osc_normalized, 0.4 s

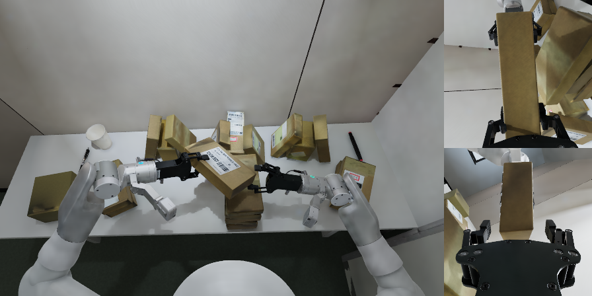R 396 -64 350, 4 97 24, 35 -23 91, 70. L 427 91 376, 32 -88 -35, -36 23 -91, 43. Camera 105 -3 1030, 50 5 -87, 2 -100 -4

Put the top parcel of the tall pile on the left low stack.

[-0.011, -0.294, -0.066, 0.000, 0.000, 0.000, -0.99, 0.000, 0.101, -0.037, -0.069, 0.161, 0.093, 1.00]
